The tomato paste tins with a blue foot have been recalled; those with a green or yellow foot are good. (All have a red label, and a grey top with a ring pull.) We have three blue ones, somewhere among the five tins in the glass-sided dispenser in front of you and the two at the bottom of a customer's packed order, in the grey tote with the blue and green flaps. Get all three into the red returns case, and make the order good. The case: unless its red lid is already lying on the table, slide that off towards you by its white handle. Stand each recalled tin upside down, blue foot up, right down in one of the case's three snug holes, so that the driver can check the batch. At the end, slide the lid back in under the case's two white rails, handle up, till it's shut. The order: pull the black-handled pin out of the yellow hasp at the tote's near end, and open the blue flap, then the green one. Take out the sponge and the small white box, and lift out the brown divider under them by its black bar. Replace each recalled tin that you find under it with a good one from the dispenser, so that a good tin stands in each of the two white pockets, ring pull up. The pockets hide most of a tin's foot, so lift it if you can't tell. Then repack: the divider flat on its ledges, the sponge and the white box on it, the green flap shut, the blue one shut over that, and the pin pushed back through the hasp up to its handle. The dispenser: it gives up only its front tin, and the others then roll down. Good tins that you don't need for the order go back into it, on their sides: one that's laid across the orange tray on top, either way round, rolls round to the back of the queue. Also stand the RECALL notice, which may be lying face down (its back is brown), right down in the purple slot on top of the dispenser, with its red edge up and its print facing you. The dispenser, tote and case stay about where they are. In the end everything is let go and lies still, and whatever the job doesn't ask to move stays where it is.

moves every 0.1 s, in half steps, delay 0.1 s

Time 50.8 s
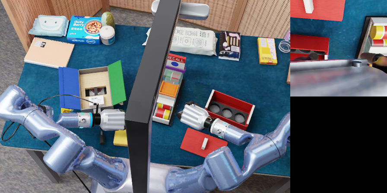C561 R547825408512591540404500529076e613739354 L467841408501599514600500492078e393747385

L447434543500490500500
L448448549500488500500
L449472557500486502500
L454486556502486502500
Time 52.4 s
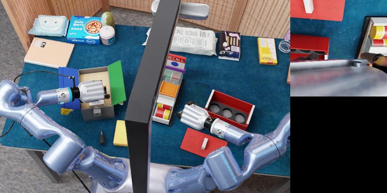C561 R547825408512591540404500529076e613739354 L445829432498599514599500514078e393737383

hold
hold
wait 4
L500522500
L500544500
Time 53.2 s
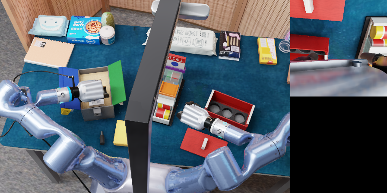C561 R547825408512591540404500529076e613739354 L445830433498599514599500514078e393738383

L498546500
L496536502
L498526502
L498522500
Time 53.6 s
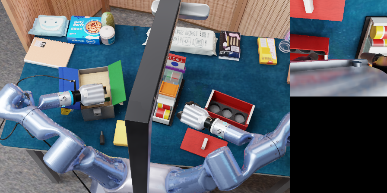C561 R547825408512591540404500529076e613739354 L445838433498599514599500515078e393745384

L498512500500498502463
L498506500500498502463
L498502498500500500486
L498500498500500500488
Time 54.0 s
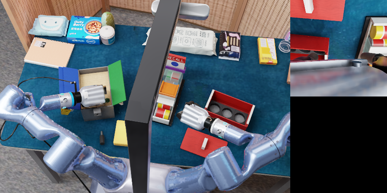C561 R547825408512591540404500529076e613739354 L445840433498599514599500515056e393747385

L500500500500500500488
L500500500500500500488
L500482500
L500464500
L502444500
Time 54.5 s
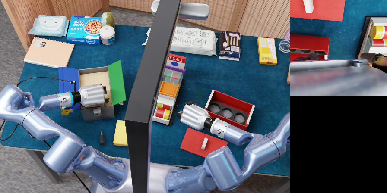C561 R547825408512591540404500529076e613739354 L445838433498599514599500515056e393745384

L504434500
L504456500
L504484500
hold
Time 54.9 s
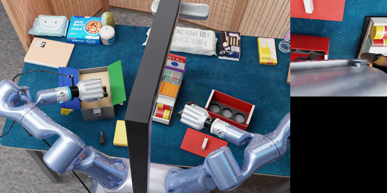C561 R547825408512591540404500529076e613739354 L445829433498599514599500515056e392736383

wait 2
L500494470500508500490
L499490440498514498490
L496490432496514497490
L492498434498514496490
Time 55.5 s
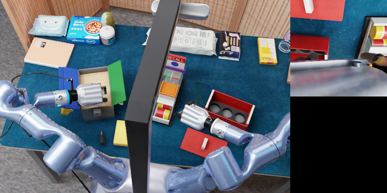C561 R547825408512591540404500529076e613739354 L445827426499599513600500509056e392735381

L488506431498514496490
L489508447498510498490
L484520454500508500490
L482532448500510500490
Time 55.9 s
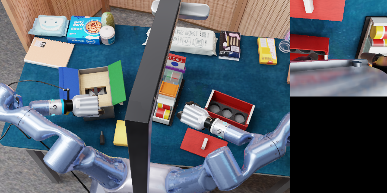C561 R547825408512591540404500529076e613739354 L443828414502599512600498500056e390736379

L482530456498508500490
L480534468500506500490
L476548467500506500490
L476550467
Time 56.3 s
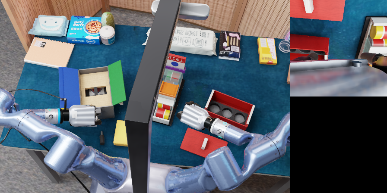C561 R547825408512591540404500529076e613739354 L440835405503599512600497494056e388742377

L475550477502504502490
L475558477
L471564475500502504490
L473564479500502504490
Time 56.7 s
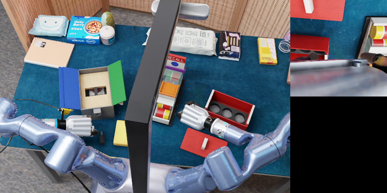C561 R547825408512591540404500529076e613739354 L435846400503599512600498491056e387753375

L478562483502504504490
L482548488
L487536494
L492532497
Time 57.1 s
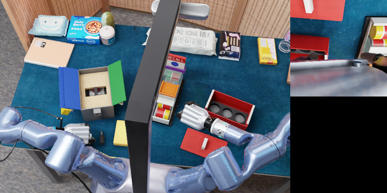C561 R547825408512591540404500529076e613739354 L432857397502599513599500489056e388764373

L496520497500500500529
L496508499500500500529
L498502498500500500517
L500502498500500500505
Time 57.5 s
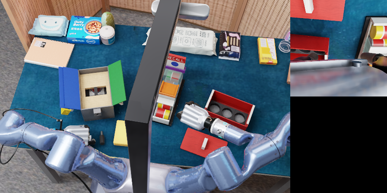C561 R547825408512591540404500529076e613739354 L431860397502599513599500489071e389768372

hold
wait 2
L500488498
L500474500
L500462500
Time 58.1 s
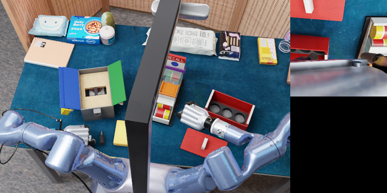C561 R547825408512591540404500529076e613739354 L431858396502599514599500489072e388766372

L502456500
L504472498
L504492498
hold
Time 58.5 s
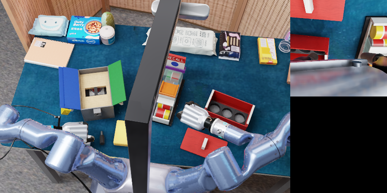C561 R547825408512591540404500529076e613739354 L431852397502599514599500489072e386759373

hold
hold
L521464522498498500460
L544426543498496498460
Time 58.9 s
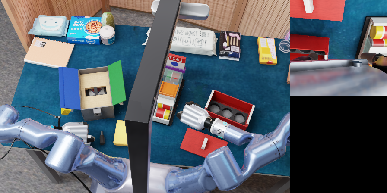C561 R547825408512591540404500529076e613739354 L431851397501599513599500489065e387757374

L556408560499492494471
L555416558499492494493
L545428569500490496500
L540436576502490498500
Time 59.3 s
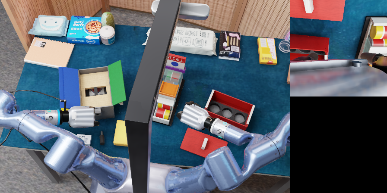C561 R547825408512591540404500529076e613739354 L440835408503599512600498495027e388743378

L527456575502490500500
L519472570502490500500
L510484561502492500500
L502494566502490502500
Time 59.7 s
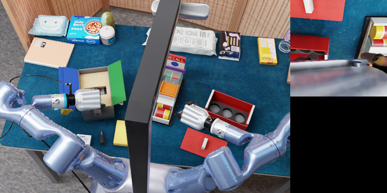C561 R547825408512591540404500529076e613739354 L445827422503599512600497502027e392737382

L499502573502490504500
L499504571502490504500
L500502546502494502500
L496506537502496502500
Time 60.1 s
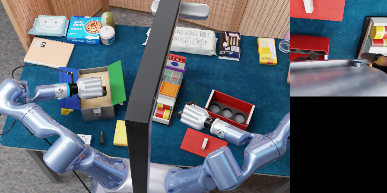C561 R547825408512591540404500529076e613739354 L445828435500599513600499509027e394738385

L496508537502496502500
L497506539502494502500
L496506531
L497504527
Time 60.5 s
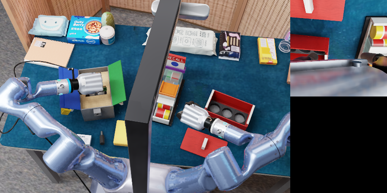C561 R547825408512591540404500529076e613739354 L444829441499599513599500512027e396741387

L499502522502498500500
L500500518
L500502516500496500500
L500500516
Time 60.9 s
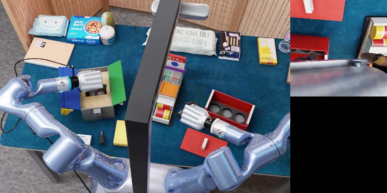C561 R547825408512591540404500529076e613739354 L444830445498599513599500514027e397743389

L500502516
L500500514
L501498508
L500498504
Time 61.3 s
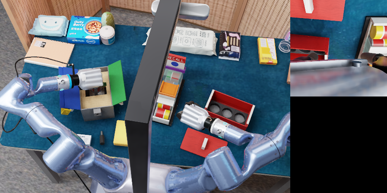C561 R547825408512591540404500529076e613739354 L443831447498599513599500515027e397744389

hold
hold
hold
hold
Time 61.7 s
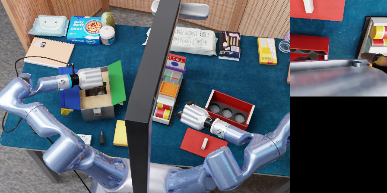C561 R547825408512591540404500529076e613739354 L443831448498599513599500515027e397745390

L502526500
L502554500
L498562500
L494552503
L494538501
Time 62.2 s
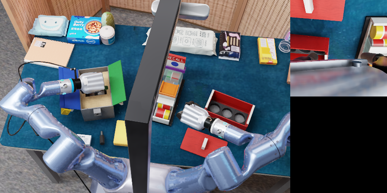C561 R547825408512591540404500529076e613739354 L444840448499599513599499515027e399753390

L494530499
L496516500500498502475
L496506499500498502475
L498500500500500500492
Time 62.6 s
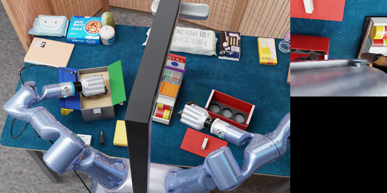C561 R547825408512591540404500529076e613739354 L444845448498599514599500515013e399758390

L498502500500500500492
L498500500500500502492
L498478498
L498456498
